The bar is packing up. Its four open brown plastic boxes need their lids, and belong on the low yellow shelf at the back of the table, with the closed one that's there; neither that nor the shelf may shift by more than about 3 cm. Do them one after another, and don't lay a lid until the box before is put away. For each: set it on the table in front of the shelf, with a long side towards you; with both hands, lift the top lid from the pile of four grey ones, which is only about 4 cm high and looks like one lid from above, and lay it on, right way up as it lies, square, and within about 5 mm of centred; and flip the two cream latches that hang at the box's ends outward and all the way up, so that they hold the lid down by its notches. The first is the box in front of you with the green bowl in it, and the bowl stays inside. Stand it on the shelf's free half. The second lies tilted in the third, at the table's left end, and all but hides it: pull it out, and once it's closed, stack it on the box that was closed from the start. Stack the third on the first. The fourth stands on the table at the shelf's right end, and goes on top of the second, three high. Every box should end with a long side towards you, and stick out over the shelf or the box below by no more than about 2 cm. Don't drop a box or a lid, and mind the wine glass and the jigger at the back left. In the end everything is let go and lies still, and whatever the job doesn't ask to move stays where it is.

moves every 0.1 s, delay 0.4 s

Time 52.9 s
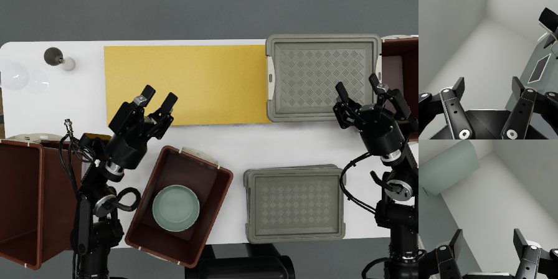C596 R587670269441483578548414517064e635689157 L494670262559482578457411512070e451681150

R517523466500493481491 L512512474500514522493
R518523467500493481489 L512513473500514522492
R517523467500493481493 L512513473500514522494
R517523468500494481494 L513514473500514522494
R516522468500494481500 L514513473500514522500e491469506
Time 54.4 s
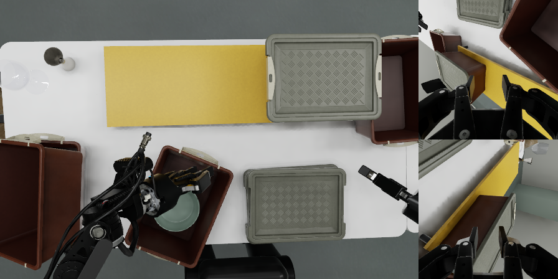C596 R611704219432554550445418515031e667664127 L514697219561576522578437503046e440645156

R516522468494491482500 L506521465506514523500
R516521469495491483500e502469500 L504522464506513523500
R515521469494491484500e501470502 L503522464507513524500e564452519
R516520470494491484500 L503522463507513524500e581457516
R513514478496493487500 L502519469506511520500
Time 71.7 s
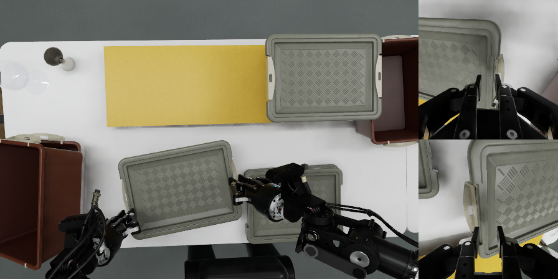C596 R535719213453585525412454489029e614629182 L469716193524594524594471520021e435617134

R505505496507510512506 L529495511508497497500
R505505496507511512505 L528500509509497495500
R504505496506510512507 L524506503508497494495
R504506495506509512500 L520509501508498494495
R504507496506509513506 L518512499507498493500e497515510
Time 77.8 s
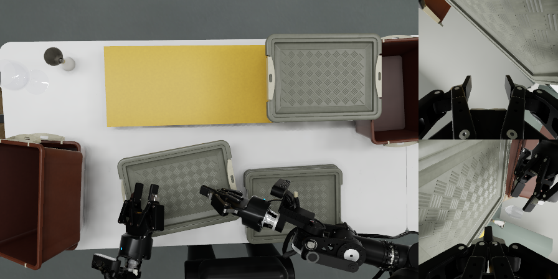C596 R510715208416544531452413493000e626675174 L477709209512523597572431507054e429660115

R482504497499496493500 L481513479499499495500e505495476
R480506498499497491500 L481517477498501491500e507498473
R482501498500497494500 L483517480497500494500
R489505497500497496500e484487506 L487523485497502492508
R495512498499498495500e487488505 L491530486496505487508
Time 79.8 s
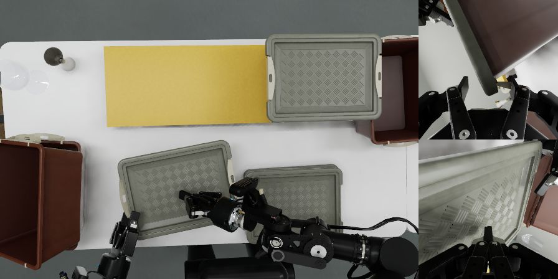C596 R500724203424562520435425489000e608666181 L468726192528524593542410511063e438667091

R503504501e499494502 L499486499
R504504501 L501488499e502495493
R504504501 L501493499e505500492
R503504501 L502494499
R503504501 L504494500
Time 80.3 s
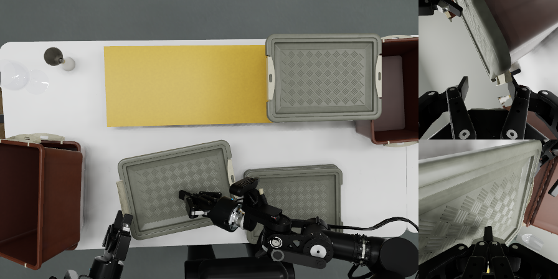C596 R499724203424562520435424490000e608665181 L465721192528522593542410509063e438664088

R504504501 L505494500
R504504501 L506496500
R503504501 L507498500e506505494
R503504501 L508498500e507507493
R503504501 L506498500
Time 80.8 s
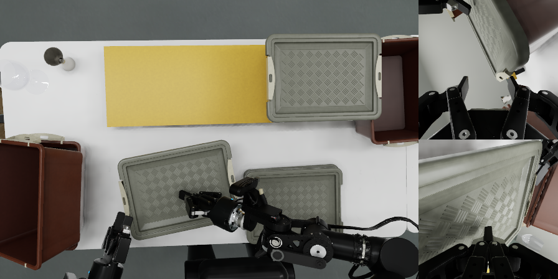C596 R500724203424562520435425489000e608665182 L466717192528522593542409509063e439663086

R504504501 L506498499
R504504501 L505499499
R503504501 L505499499
R503504501 L505499499
R503504501 L505499499
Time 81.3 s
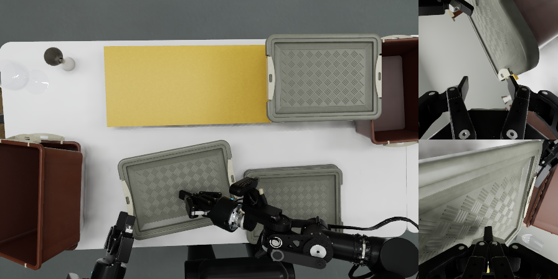C596 R500724203424562520435425489000e608664182 L467717192527523594542410510063e441664084

R504504501 L505499499
R504504501 L505499499
R503504501 L505499499
R493490504500501499514 L501498499
R483476507500501499505 L496498498
R510478506503501505506 L492500497501499502500
R544489503506502510500 L490504496501497504500
R565498505504505510510 L496506495501496505491
R564494504504505510508 L500508494501495506491e514510487
R563492504505508511514 L503508493502495506487e516512486
R564494503505511512510 L499506494503494506492
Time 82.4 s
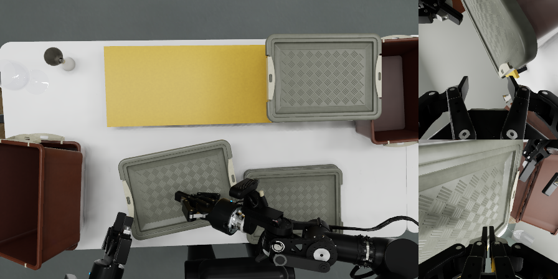C596 R501717204421558522439422487006e611662181 L466716192527521594543410508063e441664084

R556506496505516511514 L502509495501495506493
R547517491505521510510 L504510496501495505500
R529524482502521508512 L506508497501496504500
R518527480501521506507 L505509498501496504500
R503527482500517506508e487553462 L505509498501497504500
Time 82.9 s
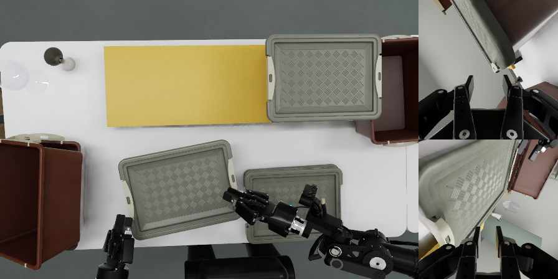C596 R534712207416533543457411484027e642668168 L465720189514521597554416510047e447668079

R495529487500515505505e482558447 L505509498501497503500
R489523500498510502500 L504508498501497503500
R481516506496504501500 L504509498501497504500
R487501508500501501460e487511495 L503506499500498502460
R495500503500500500460e496506493 L502503499500499500460
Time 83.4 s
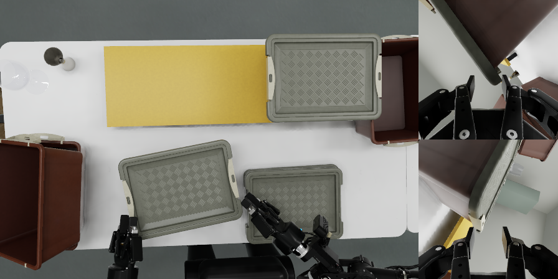C596 R541721201430520569463408489041e644684154 L467724188507519598559420512045e452673078

R502503500499501500472 L502500499500500500469
R501502500499500500478 L502500500500501500476
R501501501500500500478 L502500500500501500476
R501501501500500500478 L502500499500501500476
L502500499
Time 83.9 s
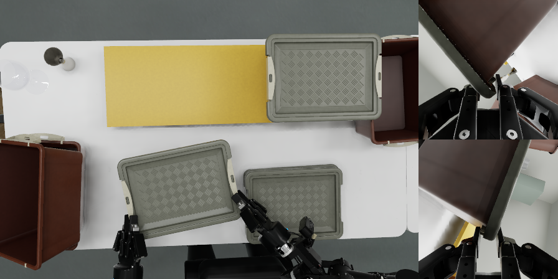C596 R536726202434520572464407494024e638694146 L468726188502518598562423513025e455676077

hold
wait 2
R500485502502500500490 L501485500502500500490
R499470503504499500490 L501471501504499500490
R500461507507499502490 L501461508507499501490
R501461509507500502490e505501491 L501461513508500502490e503499496
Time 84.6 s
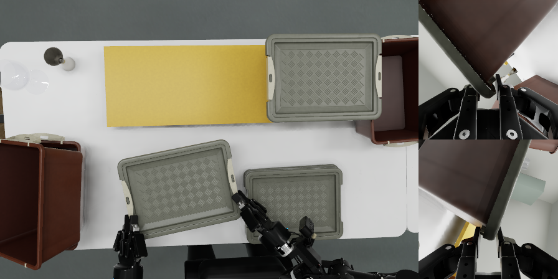C596 R536726202434521572464407494024e638694146 L468726188502518598562423513025e454675077

R500465514507501502490e501506488 L500465521507502501490e501505502
R501472516504502502490 L499470526506502501490
R497476529503503502490 L496473541505503501490
R494477542503504502490e483506510 L493475555504503501490
R492482547502504501490e477508510 L491479560503504501490
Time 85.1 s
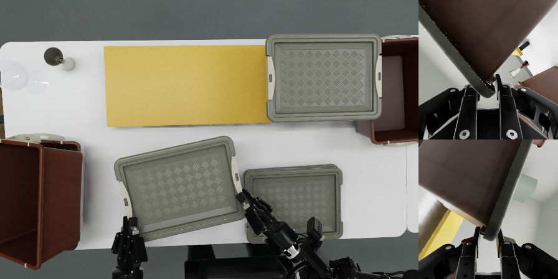C596 R537711207434514574465407486024e639693148 L469712192503511599563422506025e453674078

R491487546499504501490 L491484560501504501490
R492490544499503500490 L492487557500503501490
R493489543500503501490 L493487555501503500490
R493492540499503501490 L494490551500502500490
R494493538499502500490 L495491548500502500490
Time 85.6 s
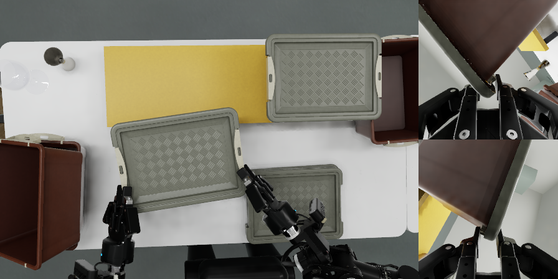C596 R535704227439513579464407488024e632694152 L466705217510510599563422501025e447681094

R494494537499502500490 L496492545500502500490
R495494535499502501490 L496493543499502500490
R495493535499502501490 L497492543
R495491536499502500490 L497490543499501499490
R495500530 L498499537
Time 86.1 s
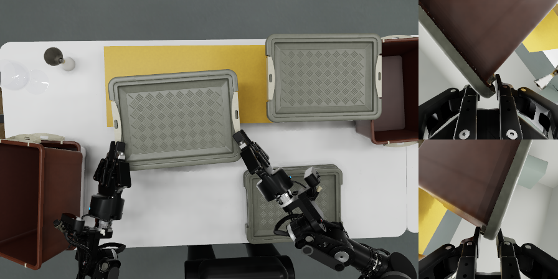C596 R533703247443517581463407494024e623691161 L463703241515513598563423500025e444686116

R496509525500502500490 L498508531500501499490
R497519511e488495506 L499519517
R498519501e494498502 L500518506
R499513499 L501513501
R498507500 L500506501
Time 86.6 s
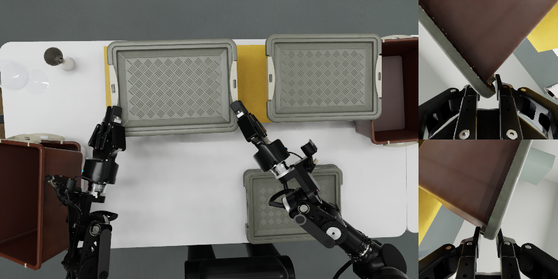C596 R532706263446520582463407498024e614687168 L462706260518517597563422501025e447686133

R497502500 L500501502
R498502499 L500501502
R498501499
R498500499e501496503
R498500499e501496503
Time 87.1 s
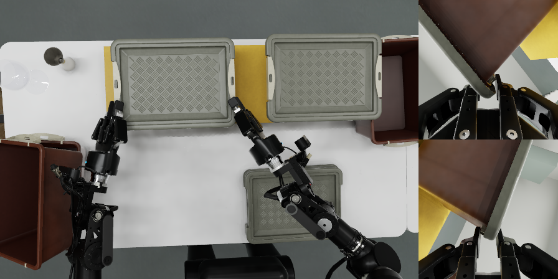C596 R532712264447520583463407498024e611687168 L462712261519516597563422501025e450688137

R498499500
R498499499
R498499499
R498499499
R498499499
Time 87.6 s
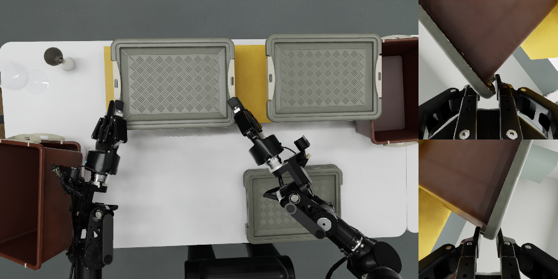C596 R532713264447519583463407498024e611686169 L462712261519516597563422500024e450688138

R498499500500499500523 L500500500500500500523
R498500500500499500523 L500499500500500499523
R508497490498501499518 L497499493500498501519
R520496480495504499500 L494498487500495504500
R526496473493503496500 L489499480499493506500
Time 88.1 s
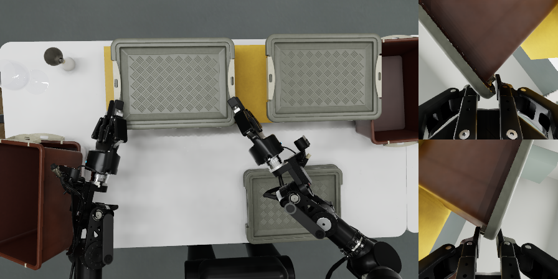C596 R532713264447519583463407498025e612686169 L462712261518516597563422501026e450688137

R527497469491502493500e538488498 L488499476499492506500
R524498467490500487500e533479505 L487493474497493505500
R520499466490498482500 L489487474495496503500
R516497470491498483494 L490473480494499502500
R515496473492498485494 L492467484492502500500
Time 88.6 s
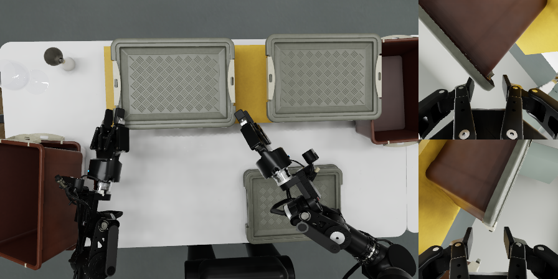C596 R539711253451531582458410509045e622683169 L459711254509518598568427507046e447687130

R515494475493498485494 L492462485492504500500
R518489479494498483500 L491464483492504501500
R519488476494497480495e481415516 L488465482494504503500
R522489473493496478500 L486468481495505504500
R525491474494495478500 L482472480496507505500
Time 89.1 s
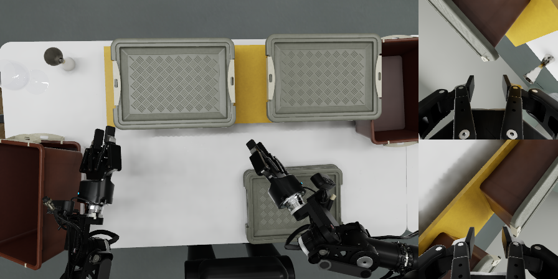C596 R548715234462561570433430525039e629662176 L456700244509531595568429517046e439679121

R529495475495495477500 L478474479498508506500
R537502479496494476500 L473479479500507507500
R541504484497493476500 L472483480501507508500
R549510489497493477500e478473489 L472491480500507508500
R552512495498491479500e485483492 L472495479500507508500
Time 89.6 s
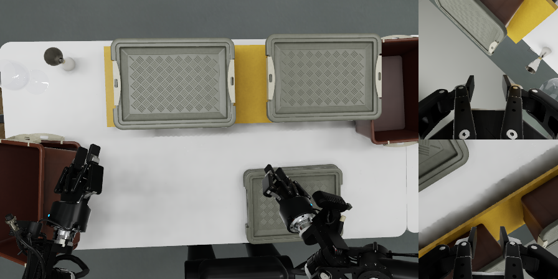C596 R562715217488582556411466530034e620627181 L450683233518540590574435514046e431664114

R554512490495491489500 L472501477499505507500
R554511482492491497500 L472504476499504506500
R555509477489493505500 L473508475498504505500
R552508476487493511500e558485468 L473511475497503504500e501486488
R548505478487495514500e556489461 L474513474496502504500e501484489
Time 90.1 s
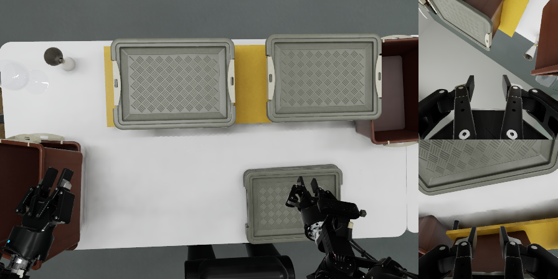C596 R585721211509585551402500517034e613613175 L439678224525541588583444503046e429655106

R543502481487496514500 L474516474495502504500
R539501484488497516500 L477515477496501503500
R538501484488497517500 L479514479496501503500
R534501487490498514500 L484511484497501503500
R529501489491499512500 L487509488497500503500
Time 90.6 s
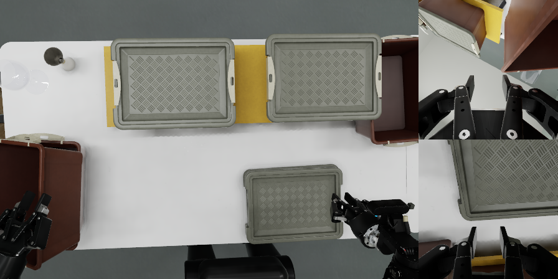C596 R612726197487595527401487499034e639609162 L425684209528548583588452498046e430650100

R516501494495500507500 L493503494
R509502500 L497499499
L499498501
hold
hold
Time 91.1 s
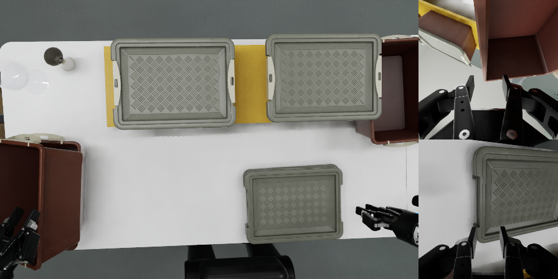C596 R626727190464593508407464497034e652613153 L418690201527554580589455500046e430647098

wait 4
L503505505
L507511510
L511513514
L512513515
L511512515
L511512514
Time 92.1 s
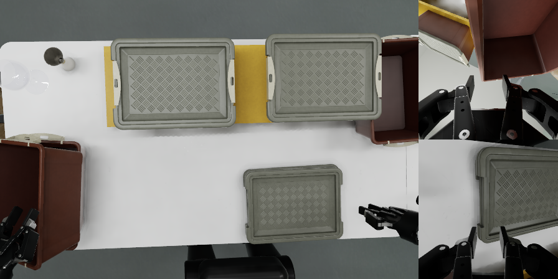C596 R626727190464593508407464497034e653613152 L419692203526554580590456500046e430648099

L507506508501501500460
L503501503501501499460
L502500500501500499467
L500501500500500500487
L499503499
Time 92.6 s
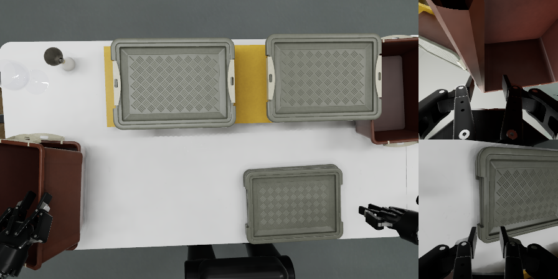C596 R626727190464593508407464497034e653613152 L423698209527554580590456499033e429650103

L499503499
L500503499
L510493498500499507497
L521484496500499513497
L533475496501502516496
